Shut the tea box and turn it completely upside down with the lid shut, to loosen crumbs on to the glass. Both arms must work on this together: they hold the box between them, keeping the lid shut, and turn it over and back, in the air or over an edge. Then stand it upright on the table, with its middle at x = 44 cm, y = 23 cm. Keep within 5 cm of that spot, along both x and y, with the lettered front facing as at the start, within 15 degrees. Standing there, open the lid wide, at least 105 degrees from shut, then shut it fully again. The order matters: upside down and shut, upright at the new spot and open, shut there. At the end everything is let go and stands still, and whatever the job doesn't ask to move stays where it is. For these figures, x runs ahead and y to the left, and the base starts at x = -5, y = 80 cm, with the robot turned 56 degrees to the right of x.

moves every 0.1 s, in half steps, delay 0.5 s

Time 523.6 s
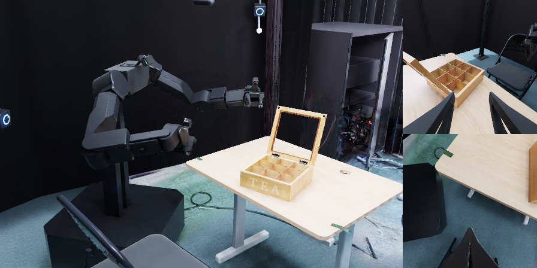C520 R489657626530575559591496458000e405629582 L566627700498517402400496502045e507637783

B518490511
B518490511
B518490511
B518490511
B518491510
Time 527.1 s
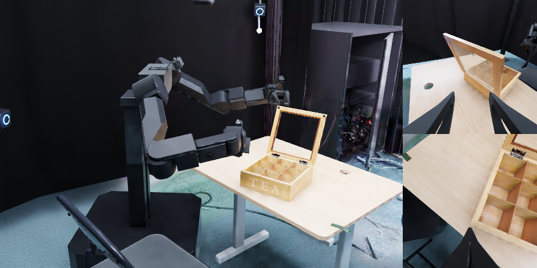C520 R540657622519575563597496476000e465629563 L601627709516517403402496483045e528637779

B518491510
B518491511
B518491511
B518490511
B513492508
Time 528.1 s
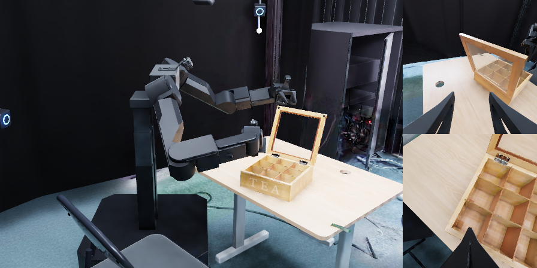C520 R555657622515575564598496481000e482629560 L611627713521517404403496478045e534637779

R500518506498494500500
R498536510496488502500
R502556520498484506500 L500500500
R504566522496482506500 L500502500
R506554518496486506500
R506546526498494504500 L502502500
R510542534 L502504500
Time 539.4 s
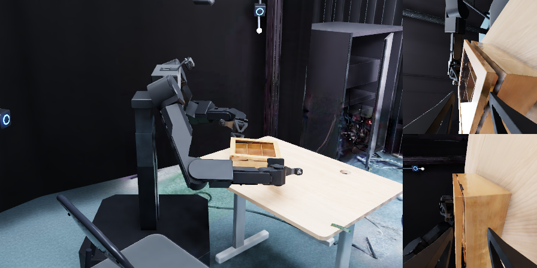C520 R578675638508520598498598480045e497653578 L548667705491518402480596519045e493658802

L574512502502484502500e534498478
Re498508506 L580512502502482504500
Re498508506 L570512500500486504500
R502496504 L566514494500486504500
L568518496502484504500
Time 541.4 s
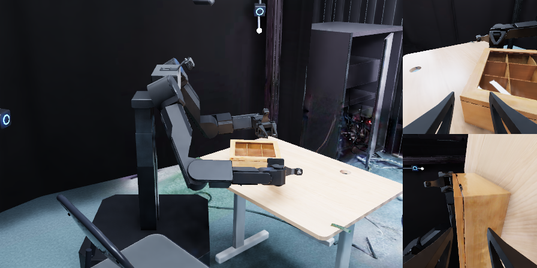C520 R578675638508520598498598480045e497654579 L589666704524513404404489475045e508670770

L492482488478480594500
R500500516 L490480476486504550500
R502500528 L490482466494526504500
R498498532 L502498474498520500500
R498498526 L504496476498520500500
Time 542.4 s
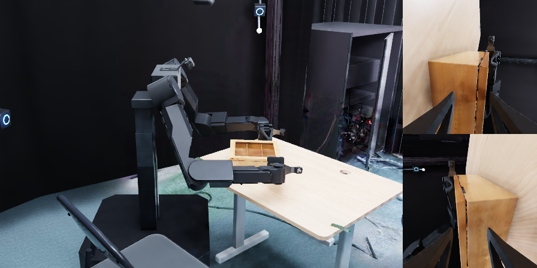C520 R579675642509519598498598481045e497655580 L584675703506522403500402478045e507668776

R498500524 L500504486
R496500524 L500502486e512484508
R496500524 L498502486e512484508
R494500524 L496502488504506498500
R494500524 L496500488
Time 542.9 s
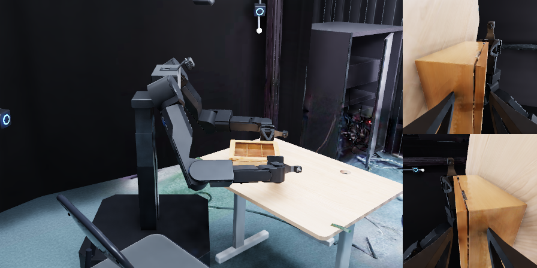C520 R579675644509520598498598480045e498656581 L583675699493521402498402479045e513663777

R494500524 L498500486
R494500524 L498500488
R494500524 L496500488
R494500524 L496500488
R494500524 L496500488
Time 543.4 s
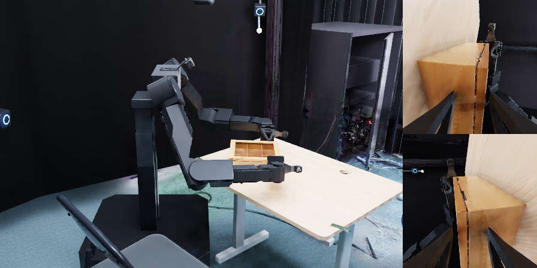C520 R579675644510520597497598480045e498656581 L583675699494521402499402479045e514662779

R494500524 L496500488
R494500524 L496500488
R494500524 L496500488
R494500524 L496500488
R494500524 L496500488
R490490524500496492500 L492490488498502494500
R486478526498496486500 L488478486498502488500
R476456526498494478500 L480458488496502478500
R468438526498492470500 L472434486492504470500
R458426526498492462500 L460422488492506462500e480496530
R452422526498492458500 L454416488492504456500e476496532
R444426528498492456500 L444422490492506456500
R440432526498492456500e458504488 L442424488490508456500
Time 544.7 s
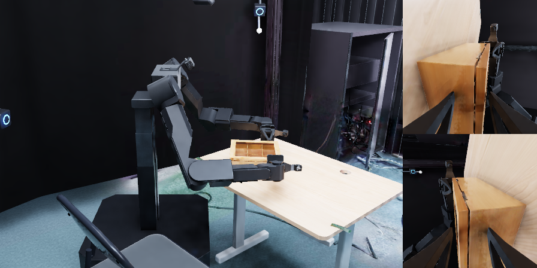C520 R579673645513522597503597477046e496655580 L583673699496523403492403477045e513661781

R436438526498492458500e454506490 L436430488490506458500
R434440528498492458500 L432432490492506458500
R426442528496492458500 L426434490490508458500
R424446526496492460500 L424440490490506456500
R420452528498492460500 L420444490490506456500
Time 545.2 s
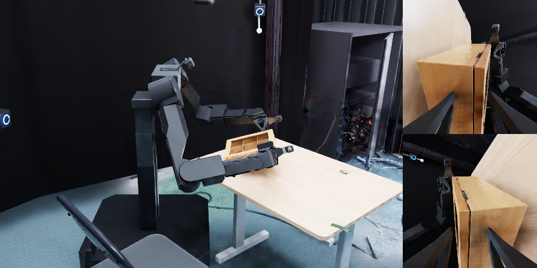C520 R572660646519522596532591473046e488654575 L576661700502521402464409480045e508661788

R418458528498492458500 L416448492492508458500
R414464528498490460500 L414454492492508458500
R412468528496490462500 L412460492492508458500e446520504
R410476528496492462500 L410464492490508460500e440522500
R410480528496492460500e430518516 L410470492490506460500
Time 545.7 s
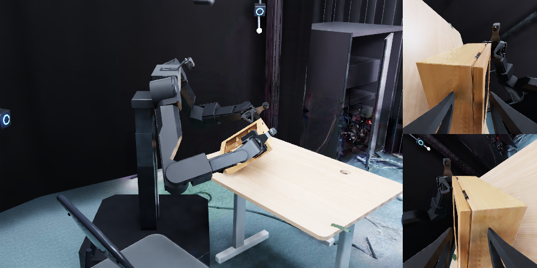C520 R559649647526519595560573469046e476654572 L564650701509516402435426482045e499662793

R410488528498492462500e428524528 L408478494492506460500
R410492532500492464500 L408482496492508462500
R410500530500492466500 L408490496492508462500
R410506530498492464500 L408494496492506462500
R418512530498494468500 L416500494494506466500
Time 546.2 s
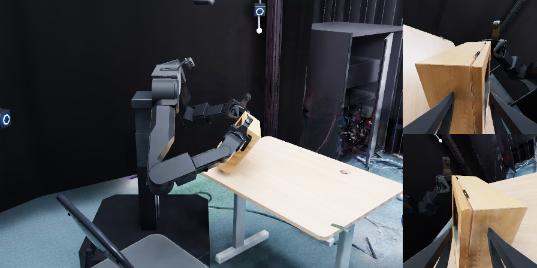C520 R543642649531514594582545466046e461655572 L548644703512510401413453485045e486665796

R432514526500494476500 L428500492492506472500
R450512524500494484500 L446500490494506480500
R456514520498494488500 L454500492494504486500
R458514516496494488500 L456500494496504484500
R468512514498494494500 L464500494496504492500
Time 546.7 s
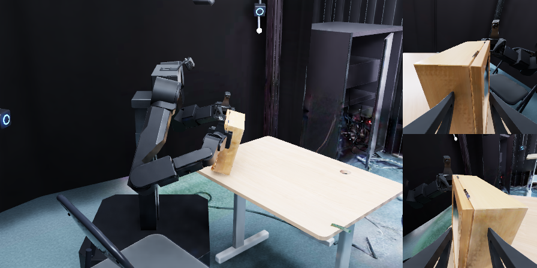C520 R525642651534506594593512465046e443661580 L531644705513502401402486487045e470669796

R478506508500496496500 L476496498496504494500
R482504502 L480494502498504494500
R486504502 L486494502
R492502498 L492492508
R494500492 L494492514
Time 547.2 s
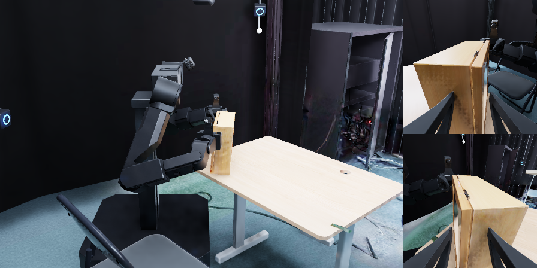C520 R516644652534501594594497466046e433666590 L522646706512498401401501488045e460672793

R496500486 L496492518
R498498482 L500494520
R500502486 L502496518
R500506490 L502498514
R500506494 L502498510
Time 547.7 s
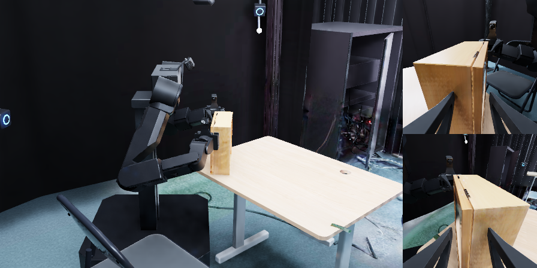C520 R513644652533501595594495467046e431666591 L520646706510497401401504490045e458672793

R502506494 L502500510
R502506494 L502500510
R502506494 L500500508
R500504496 L500500504
hold
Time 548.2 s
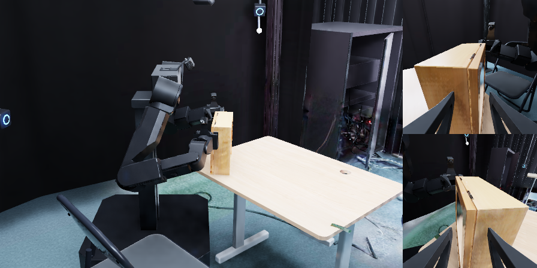C520 R513643651532500595595494468046e431665590 L519645708509496400400504491045e458671794

hold
hold
hold
R504508500500500502540 L504508498500500502540
R508516500500502502540 L508516496500498504540
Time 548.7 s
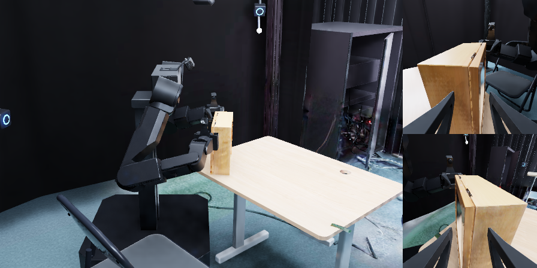C520 R513644650532501595595495468046e431664589 L520645709510496401401504490045e457670795

R520534502502504502540 L518534492502496504540
R528546506504504504521 L524550486502496506522
R538552506508508504509 L530556482500494508510
R536552506506506504500 L530558482502494506500
R528532504506506504500e514520524 L524536488498496506500
R524526504504504502500e512514516 L520530490500496506500
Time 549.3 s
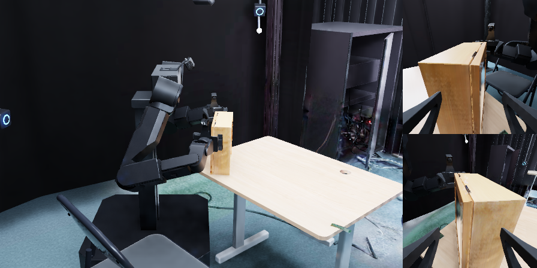C520 R513646649532503595595496468085e431665590 L520646709510498401401504490085e457671794

R520526506 L518532490
R520520504502504500500 L516522488
R516506516 L514510482
R510500522 L510504478
R510494524e510504502 L506500474
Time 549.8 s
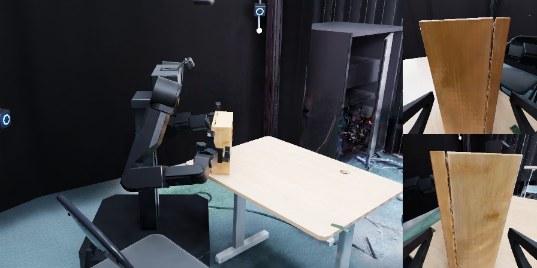C520 R519658650536501593593500464099e433671598 L526658706514500401401500486099e457675787

R508492522e510500494 L506500480
R502490522 L504498480
R502490520 L504498476
R504490520 L504496474
R504488520 L504496478
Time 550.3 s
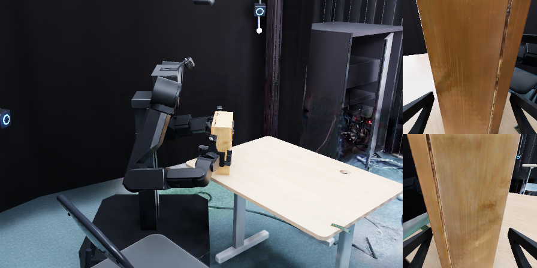C520 R523663652539500592592503461099e435673601 L527661704515500401401498485099e457677783

R504488518 L504494482
R502488516e506500496 L504494486
R502488514e506500496 L502494486
R498488510 L502494488
R498488506 L504494488
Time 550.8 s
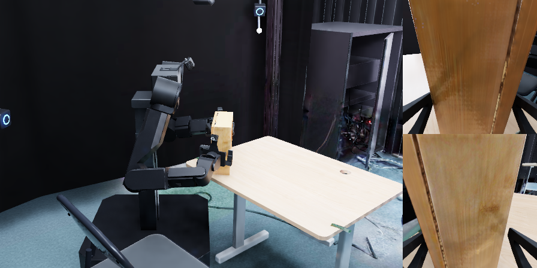C520 R523663654538501593593503462099e435673600 L527662701515500401401497485099e457679781

R498490506 L502494488
R500492506 L504494488
R502494504 L502494492
R502496502 L502496496
hold
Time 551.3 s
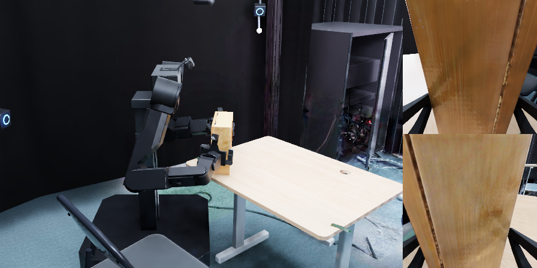C520 R523663656538500593592503462099e436673600 L527662701515500401401497485099e457679780

hold
hold
hold
R500498500500500500460 L500498500500500500460
R500498500500500500460 L500500500500500500460
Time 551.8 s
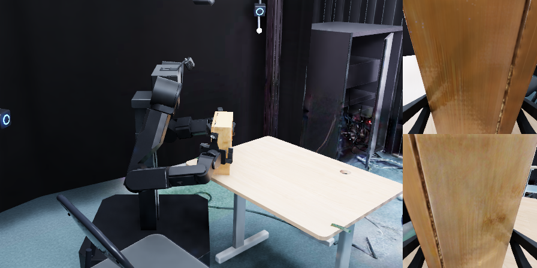C520 R523661656537500593593501463099e436674600 L527662699514499401401498486099e458679779

R500498500500500500460 L496500500500500500460
R500498500500500500460 L498500500500500500460
R500486500500500500460 L498488500500500500460
R500476500 L498476500
R496468502500500482490 L494466500498500482490
R494462504498500464490 L494460500496502464490
R500456504502502458490e512532554 L500456502492500458490
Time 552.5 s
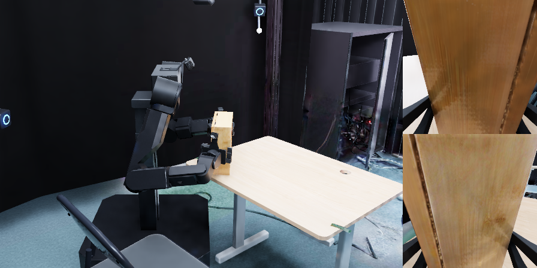C520 R523661656537500593593501463090e436674600 L528662699515500401401498485089e458679779

R504454504504502456490e520532560 L502452502488498456490
R498460502502500458490 L498454500488498458490
R500462504504502458490 L498456502488500458490e508520428
R502464504504502456490 L500460504488500458490e510510460
R496466502500502456490e498504514 L496464502490500458490
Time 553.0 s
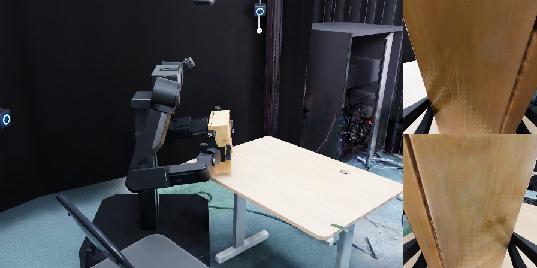C520 R522659656536500593593487464090e437675602 L526659699514500401402512486088e458681776

R492464506500502454490e476480464 L490462502490500456490
R490468508500500454490 L488464502490500456490e494472598
R484490508496496460490 L482494500496504460490e490466604
R484502510494496466490 L484506502496504464490
R484504506496496466490 L486502500496502464490
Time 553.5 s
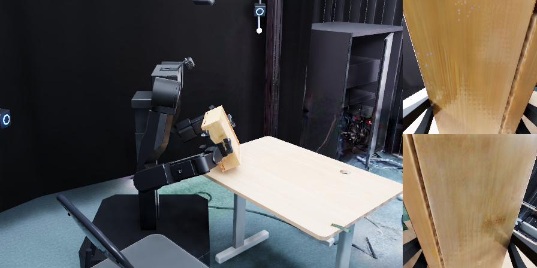C520 R522655656533490594583455466089e441680613 L527655699511491401411544486088e459685762

R486502508498496466490 L486500500496504464490
R488506508498496468490 L488502500496504466490
R490508506498496468490e492490488 L488504498494504466490
R492510504498498468490e494490486 L488506498494504466490
R492512504496498470490 L488508498496504468490
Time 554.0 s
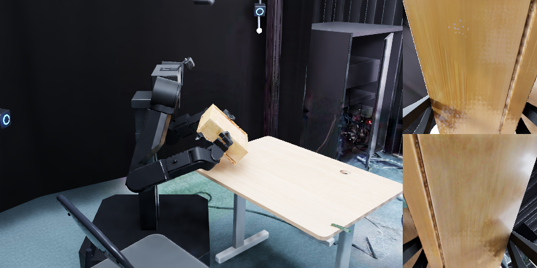C520 R522650656528479594554423467090e436675604 L527650699506480402439577480089e459681776

R494512504498498470490 L490508498496502466490
R498510504498498468490 L490506498494502466490
R500510504500500468490e510492480 L492504500494502466490e508494512
R506508502500502468490e514488470 L496504498494502464490e514492516
R498508502500496484490 L490506496496506484490
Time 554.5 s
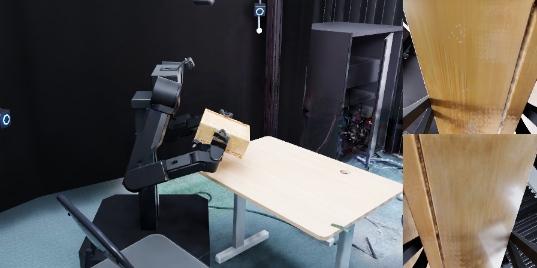C520 R521650656519475595523407471089e435673600 L526651700498476403469592478089e459679779

R502504500 L494502496
R502498502 L494496498
R502496502 L494494498
R502496502 L494494498
R502496502 L494494498
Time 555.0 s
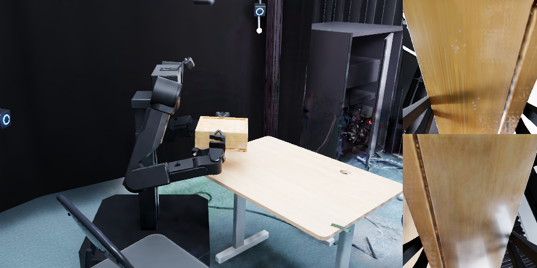C520 R520652656512475596498403475089e436672598 L525653700492475404496597475088e459679781

R502498502 L494496498
R502498502 L494496498
R502498502 L494496498
R502498502 L494496498
L494496498
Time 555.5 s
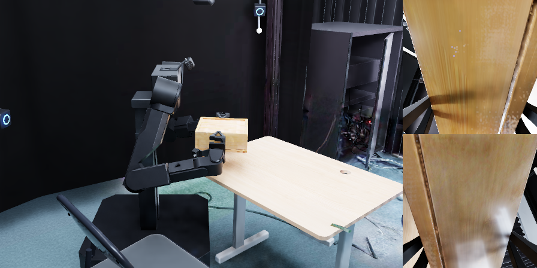C520 R520652656511475596497403475089e437672597 L525653700491475404496597475088e460679781

R502496502 L494496496
R502496502 L494496496
R502496502502502508490 L496496498500500508490
R502496502502502516490 L496496498500500516490
R502492502504500526490e502474458 L494490498502500526490
R500486502504498532490e504466446 L494486498502500534490e496488520
R496482506502494532490 L494484500500500534490e496490518
R502486508502496532490 L496484502500498534490
R506484508502494532490 L500484502500496532490
R508482508502492530490 L502480504500496532490
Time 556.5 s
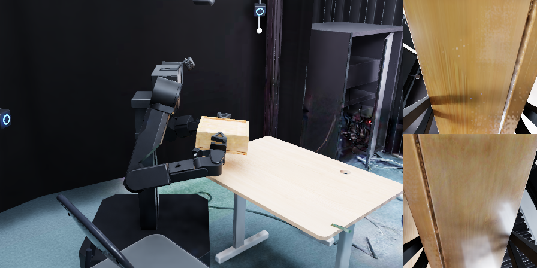C520 R522653656517474595511405472089e437671596 L527654700495476403484596477088e460678783

R510482510502492530490 L504480506500494532490
R512484512502492532490 L504482508500494532490
R516482512502492530490 L508482508498492532490
R518484510502492530490 L510482506498492532490
R522488510502492532490 L512486506498492532490e494510478
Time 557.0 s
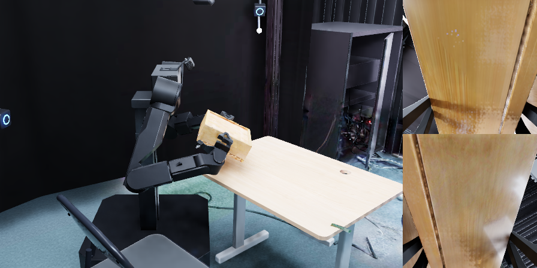C520 R524653657522477595542414470089e440667588 L528653701504479402454586479088e460676786

R526490510500492532490 L516490506498490534490e494512474
R530492510500490534490e556500492 L516496506498490536490
R532496512500492534490e558496488 L520498506496490536490
R532498512500492534490 L522500508496490536490
R532498514500492536490 L524502508496490536490
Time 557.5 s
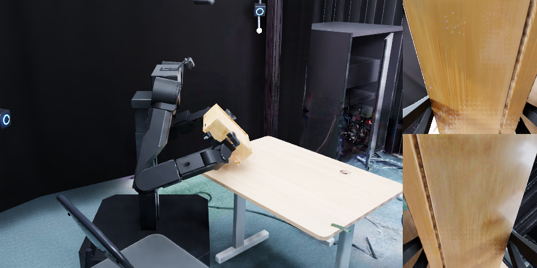C520 R530651660523484596572437472089e450668586 L530651704517485403426564477088e459677784

R536498514500492536490 L524502508496490536490
R536500514500490536490 L524502508496490538490
R534502516500490538490 L524504510496490538490
R534500516498492536490 L524504510496490538490
R534502518496492536490 L522504510496490538490
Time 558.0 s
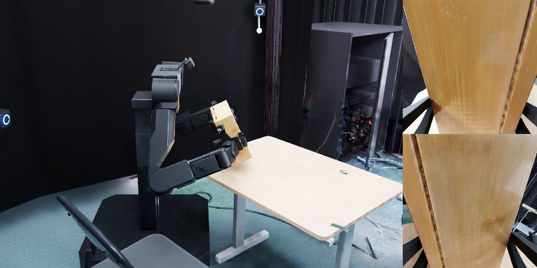C520 R536650663520491598590462478089e463666583 L534650706528491404412538471088e458678782

R534500518496492536490 L522504510494490536490
R534498518496490534490 L524502510494488534490
R534498518496490536490 L522500510496488536490
R532498520496492536490 L522500512494490536490
R530496520494492534490 L522500512494490534490
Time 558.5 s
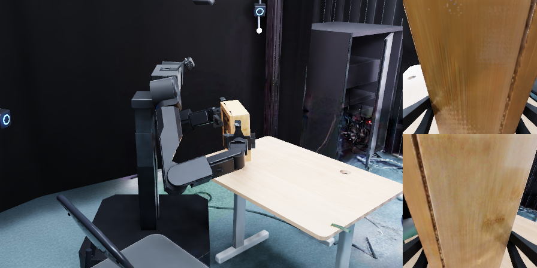C520 R545650666514499599599495486089e480657575 L539651709537499407407505463088e459674789

R530498518494492534490 L522502510494490534490
R530498520494492532490 L522502512494490532490
R528504520494492534490 L522508512494490534490
R528510522494492534490 L522510514494490534490
R528514524492492534490 L522516516494490532490
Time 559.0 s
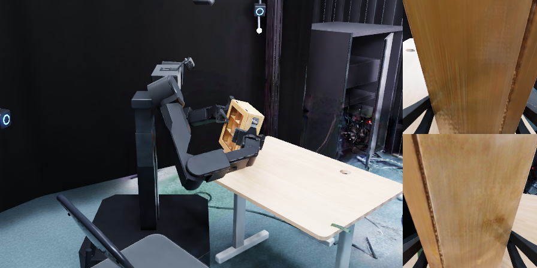C520 R554651670504509600595529494089e496647573 L544651713543508410415470456088e460671793

R526516524492492534490 L524518514492490532490
R526518522492494534490 L522524514492490534490
R524524522492496534490 L522528514492490534490
R522528522492496534490 L522532516490492534490
R522530522492496534490 L524536516490492534490
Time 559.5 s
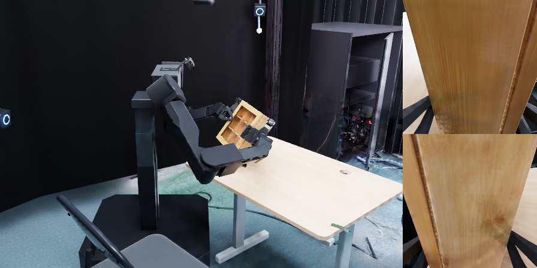C520 R561654673491518598578562496089e510640576 L548654715546516413436438455088e462672793

R522532520490498534490e520524538 L522538516490492534490
R520532520490498534490e516528538 L520540514490492534490
R514536520492500534490 L518542514490492534490
R512542516490500536490 L516548512490494536490
R508540514490500534490 L514548510490496534490
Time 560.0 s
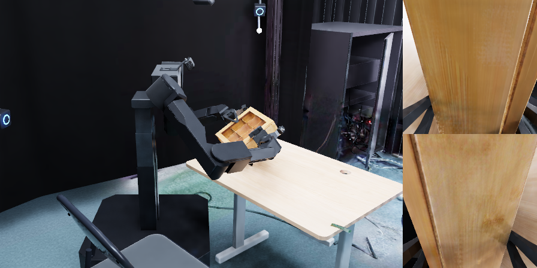C520 R566661676480523595557582492089e517639581 L551661717544521413460418460088e462673791

R508530516492500528490e504528532 L514540512492496528490e504514476
R506520514496502520490e498532528 L514530510494496520490e504512478
R504518516498504516490 L512526510496496518490
R498518512498502516490 L508526508496498516490
R500512512500500510490 L508520508498498510490
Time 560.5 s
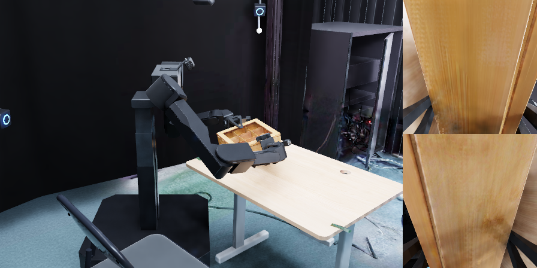C520 R569671677469526591527595482089e521642588 L553671718539525411491405470088e463675788

R500508512e494524518 L508518508500498506490
R500508512e490528518 L508518508
R498510514 L506522508
R496510512 L506518508
R496506510 L502516506
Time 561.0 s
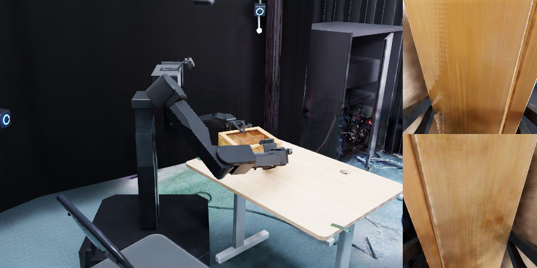C520 R570677677465527590511596475089e522645592 L553677718536525410508403476088e463676786

R496506510 L502516504
R496504510 L502514504
R496504510 L500512504
R494502510 L500510504
R494500510 L500510504
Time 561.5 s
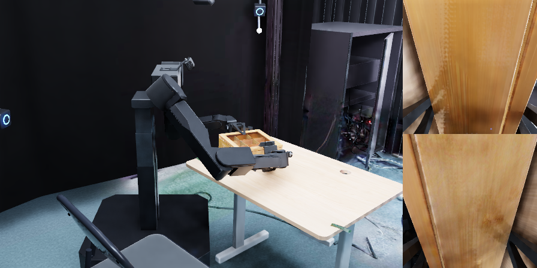C520 R570680678464527589509596474089e522648594 L554679719535525410510403477088e463676785

R494500510 L500510504
R494500510 L500508504
R494498510 L502508506
R496498510 L502506506
R496498510 L502506506
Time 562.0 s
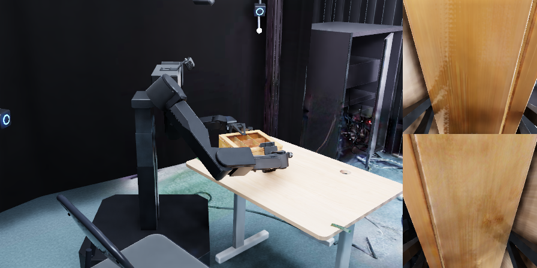C520 R570681678464527589509596474089e522648595 L554680719535525410510403477088e463677785

R496498510 L502506506
R496498510 L502506506
R496498510 L502504504
R496498510 L502504504
R496498510 L502504504
R496498510 L502504504
R496498510 L502504504
